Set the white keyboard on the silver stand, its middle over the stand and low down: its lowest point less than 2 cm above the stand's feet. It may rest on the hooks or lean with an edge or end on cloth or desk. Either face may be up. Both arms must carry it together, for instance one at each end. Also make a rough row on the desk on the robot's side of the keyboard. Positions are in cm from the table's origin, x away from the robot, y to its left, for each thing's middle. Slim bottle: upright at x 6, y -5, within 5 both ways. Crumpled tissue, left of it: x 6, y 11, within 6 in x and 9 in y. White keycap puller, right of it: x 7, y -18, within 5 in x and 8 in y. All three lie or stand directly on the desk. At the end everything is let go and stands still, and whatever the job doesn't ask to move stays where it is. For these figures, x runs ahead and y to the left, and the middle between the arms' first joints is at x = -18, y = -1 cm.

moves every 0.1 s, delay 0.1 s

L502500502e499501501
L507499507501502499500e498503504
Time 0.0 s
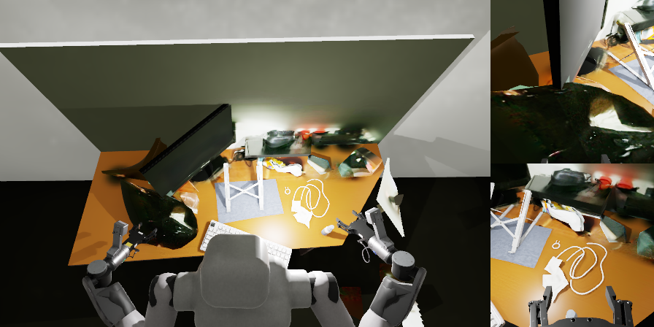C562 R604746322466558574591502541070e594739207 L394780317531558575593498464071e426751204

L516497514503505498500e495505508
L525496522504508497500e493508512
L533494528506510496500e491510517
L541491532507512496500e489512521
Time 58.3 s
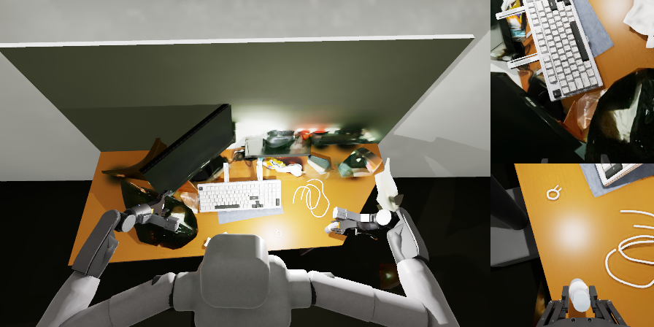C562 R601778319453588511523500597026e625689238 L420756339530580553478559423070e379695225

R499498501
hold
hold
hold
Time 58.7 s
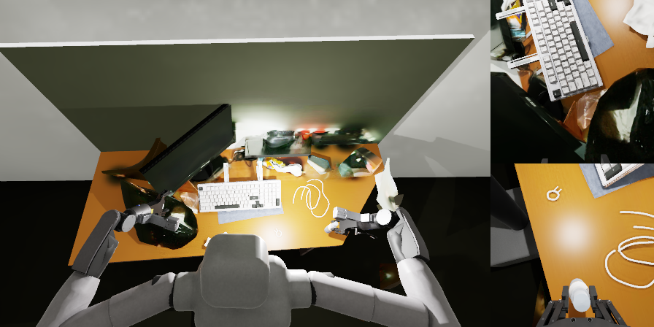C562 R600777319453588511523500597026e625688239 L420756339530580553478559423070e379695225

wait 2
R494501503500500501490e501502501
R477506510501499504490e504509508
R452510520502497508490e507519518
R428511526502495512490e509526529
R409509528502493513490e508530540
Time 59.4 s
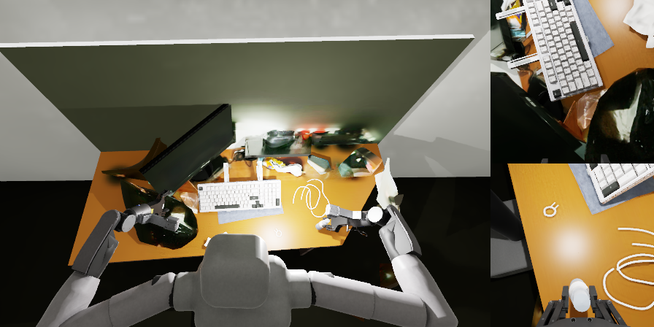C562 R588780324446584512522500598026e626692244 L420756339530580553478559423070e379695225

R396505524501490512490e506530550
R389500516500486510490e501526559
R389497503500484506490e495519566
R396496490500483502490e488509568
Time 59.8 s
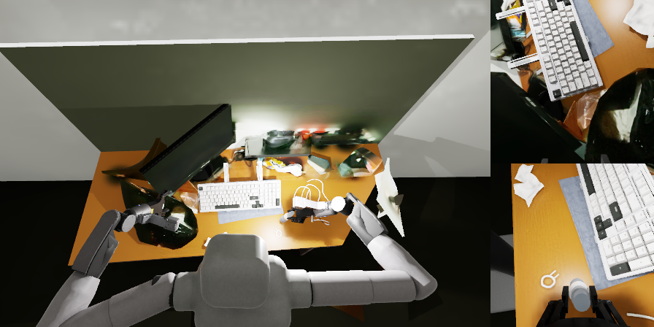C562 R547782332434575504509503600026e627702263 L420756339530580553478559423070e379695225

R411495480501482497490e482498568
R430499474502482493490e477489564
R449504469503483490490e474483557
R468508470504485488490e473479547
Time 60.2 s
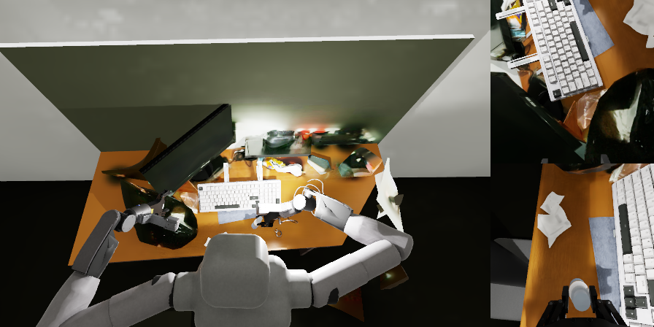C562 R515782323438578491488502599026e620702288 L420756339530580553478559423070e379695225

R482509475504487488490e475478537
R492508482503490490490e479481527
R498505490502494494490e487488515
R500502496501498497490e495494506
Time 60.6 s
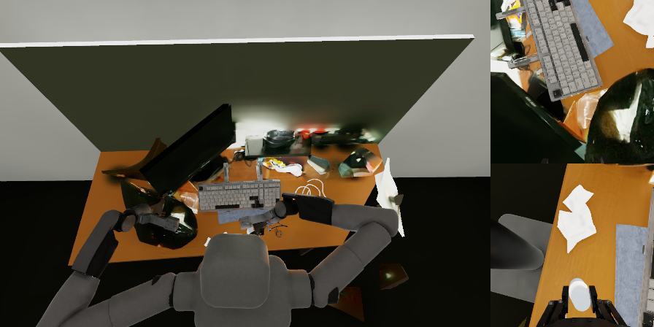C562 R508786314452587486473500596026e611695301 L420756339530580553478559423070e379695225

hold
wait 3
R501502500
R500504500
R500505500
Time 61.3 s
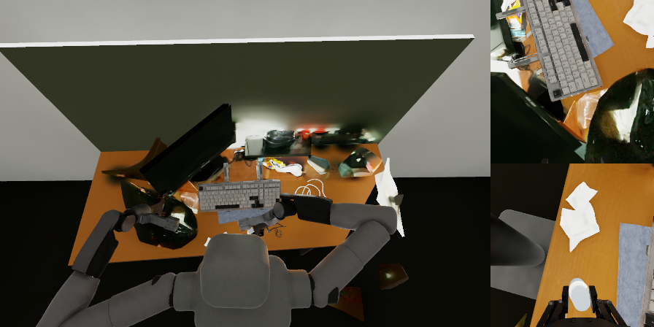C562 R508786313454587486472500596026e610694303 L420756339530580553478559423070e379695225

R501505500
R501504501
R500504501
R500504501
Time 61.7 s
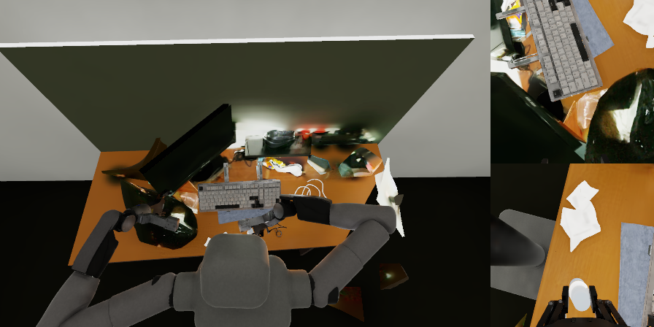C562 R508788313454587486472500596026e609695303 L420756339530580553478559423070e379695225

R501504501
R501504501
R500504501
R500504501
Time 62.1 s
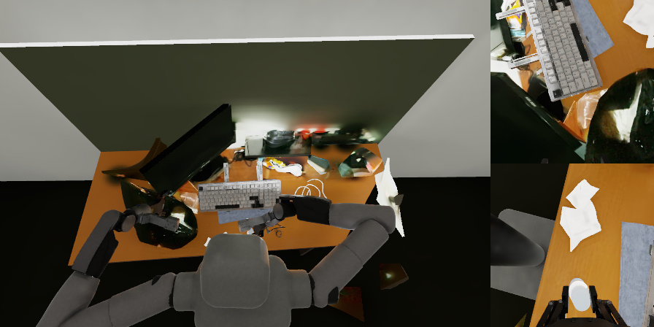C562 R508789313454587486472500596026e609695303 L420756339530580553478559423070e379695225

R501504501
R501504501
R501504501
R500503501
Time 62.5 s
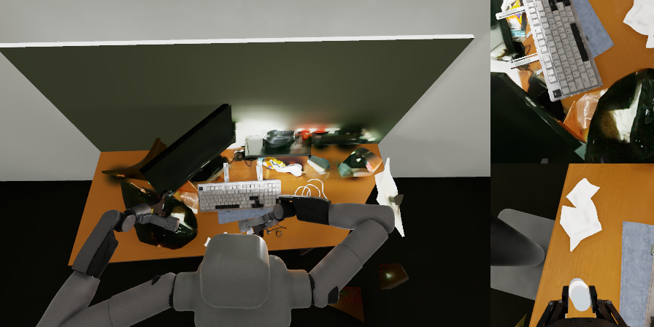C562 R508790313454587486472500596026e609695304 L420756339530580553478559423070e379695225

R500502501
hold
R501501502
hold
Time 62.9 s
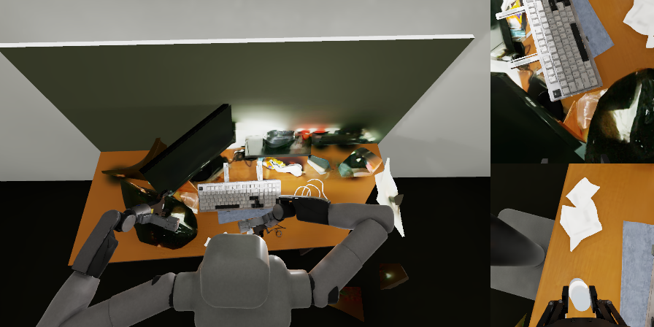C562 R508790313454587486472500596026e609696304 L420756339530580553478559423070e379695225

hold
hold
hold
R500501500500500500534
R500500500500500500534
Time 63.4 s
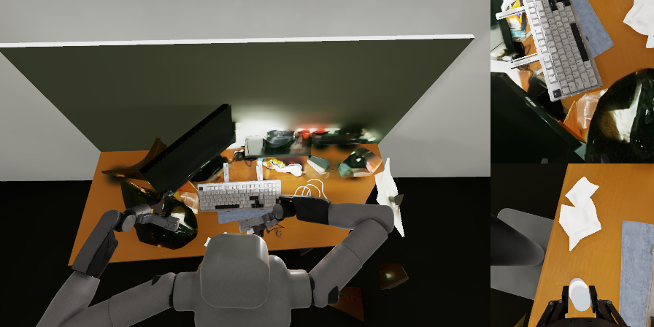C562 R508790313454587486472500596026e609696304 L420756339530580553478559423070e379695225

R500500500500500500525
R500500500500500500507
hold
hold
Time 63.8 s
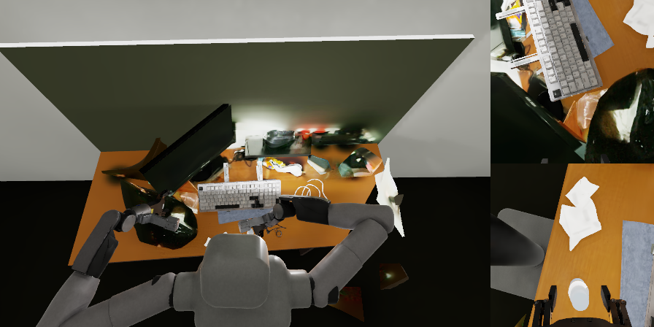C562 R508791313454587486472500596058e609696304 L420756339530580553478559423070e379695225

hold
R502494501
R504489501
R504485502
R504484502
R504484502
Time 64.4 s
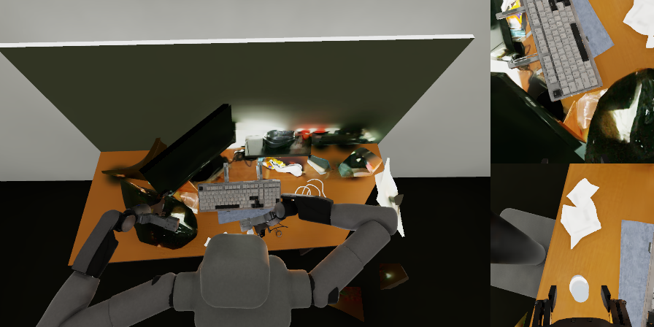C562 R510788313454588486472501596058e610694302 L420756339530580553478559423070e379695225

R504484502
R503486502
R503486502
R503486502
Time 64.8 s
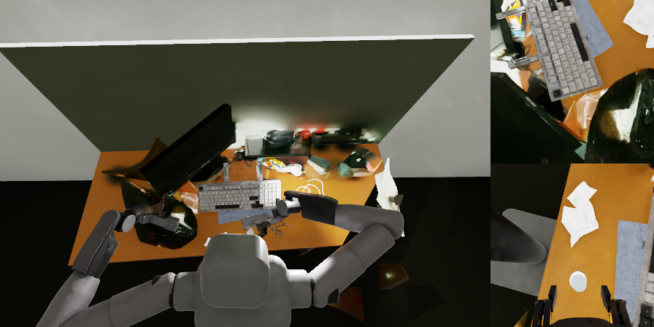C562 R512781314454588486472501596058e612692299 L420756339530580553478559423070e379695225

R504485502
R504484502
R504484502
R504484502
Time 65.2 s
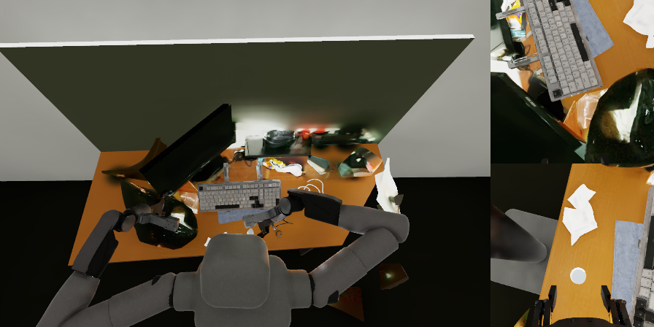C562 R513776314454588486472501596058e614690296 L420756339530580553478559423070e379695225

R503486502
R501492502
R500497501
hold
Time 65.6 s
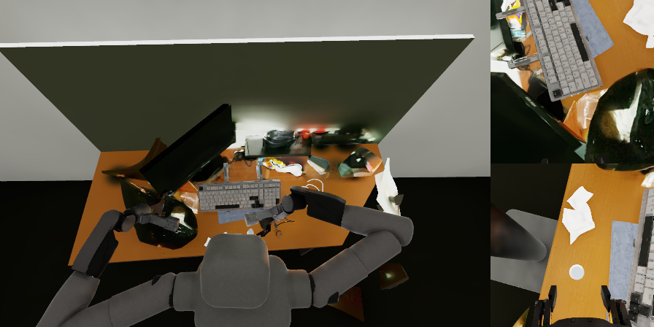C562 R515772315454588486472500596058e615689294 L420756339530580553478559423070e379695225

hold
hold
hold
hold
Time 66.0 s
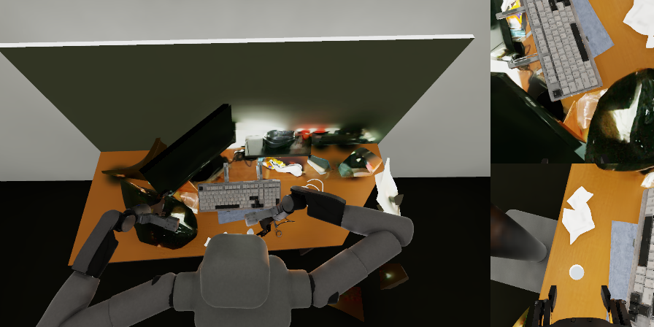C562 R515772315454587486472500596058e616689294 L420756339530580553478559423070e379695225

hold
hold
hold
hold
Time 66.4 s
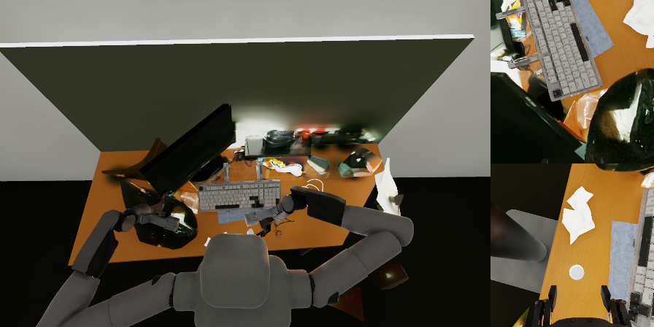C562 R514772315454587486472500596058e616689294 L420756339530580553478559423070e379695225

hold
hold
hold
hold
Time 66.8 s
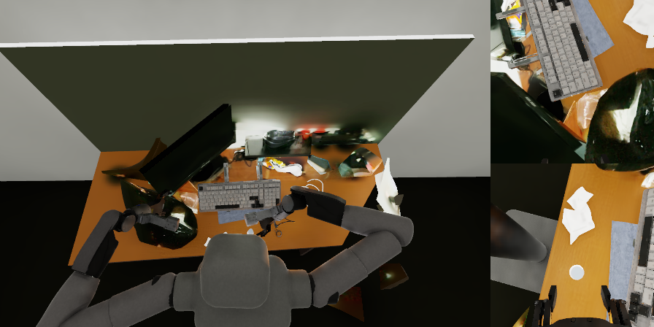C562 R514772315454587486472500596058e616689294 L420756339530580553478559423070e379695225

done
